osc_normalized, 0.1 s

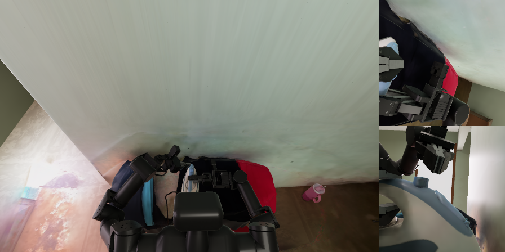R 382 12 151, -1 100 0, 7 0 -100, 37. L 449 28 202, 23 -80 -55, -92 -36 14, 0. Camera -64 31 1183, 64 -1 -77, 0 -100 1

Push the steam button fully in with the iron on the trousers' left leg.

[0.014, -0.008, -0.039, 0.004, 0.053, -0.005, 1.00, 0.010, -0.032, -0.024, 0.000, 0.000, 0.000, 1.00]
